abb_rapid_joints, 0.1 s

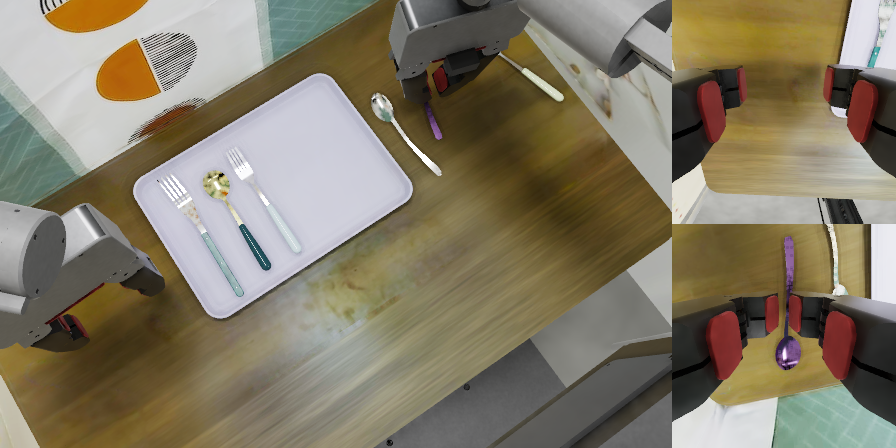R joints 19 112 65 40 -149 -69 20, 530 -270 42, 7 -1 -100, 30 95 1, 23. L joints -47 82 -142 75 38 81 -49, 493 318 108, 0 0 -100, 0 -100 0, 106. Camera 222 128 1032, 20 -14 -97, -56 -83 0
T_ROB_R: MoveAbsJ [19.0,112.3,65.3,40.2,-149.0,-69.1,19.6], vmax, fine, tool0;
T_ROB_R: g_MoveTo 23.4;
T_ROB_L: MoveAbsJ [-46.7,81.5,-141.7,75.4,37.9,81.5,-49.0], vmax, fine, tool0;
T_ROB_L: g_MoveTo 105.8;

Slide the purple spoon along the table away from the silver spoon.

T_ROB_R: g_MoveTo 40.1;
T_ROB_L: g_MoveTo 106.0;
